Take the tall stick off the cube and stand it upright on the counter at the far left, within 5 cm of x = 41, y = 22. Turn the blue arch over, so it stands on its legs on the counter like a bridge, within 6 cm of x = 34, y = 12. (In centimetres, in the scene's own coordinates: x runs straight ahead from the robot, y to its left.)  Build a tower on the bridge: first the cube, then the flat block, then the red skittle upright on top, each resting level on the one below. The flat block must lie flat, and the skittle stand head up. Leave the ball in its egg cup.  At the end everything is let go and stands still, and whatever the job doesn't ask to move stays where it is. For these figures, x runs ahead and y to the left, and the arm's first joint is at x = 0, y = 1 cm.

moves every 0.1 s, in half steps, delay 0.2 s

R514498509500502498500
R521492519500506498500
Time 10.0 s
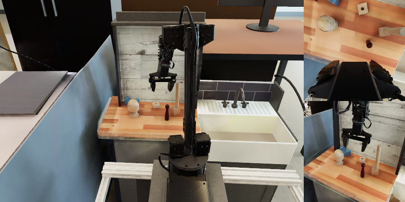C532 R512603433487599503403488479056

R542482540510516495495
R555472557518526493495
R561474563524530493486
R563482563524530491488
R548500549518526493490
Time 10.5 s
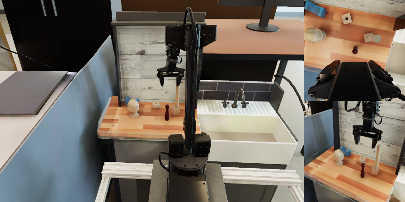C532 R523600442494599515401495491047

R530514540516518497495
R511524521506508498500
R500528504
R496518502
R496506502
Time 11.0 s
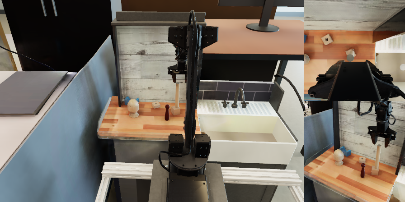C532 R531603450501597526400500504038

R496502502
R496498502
R496498502
R496500502
R496498502
hold
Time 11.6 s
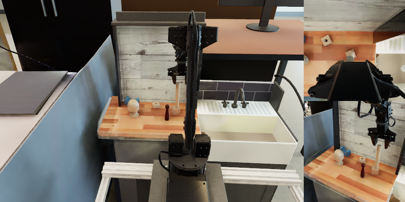C532 R531604450501597525400500504038

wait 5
R492482502
R488464501502498500500
R486470499502496502500
R484482499500494502500
R490504499
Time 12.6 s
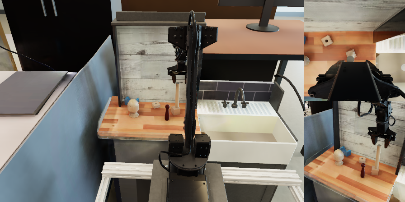C532 R531603450501597525400500505038

R494522500
R494516498
R496506498
R496504498
R494504496
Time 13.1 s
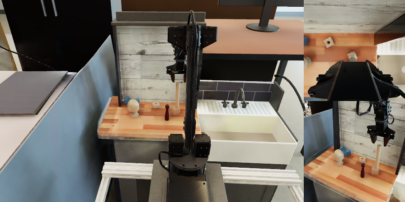C532 R530602451501596527400500504038

R494504496
R496504498
R496502498
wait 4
R500514504
R500528508
R500540508
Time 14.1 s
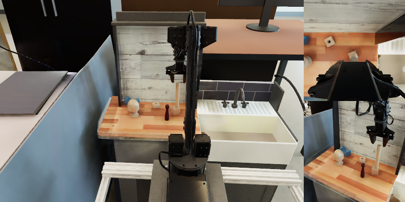C532 R529603451500596526400499504038

R500542508496500500500
R502530504
R502518504
R502506504502500500462
R502500504502500500462
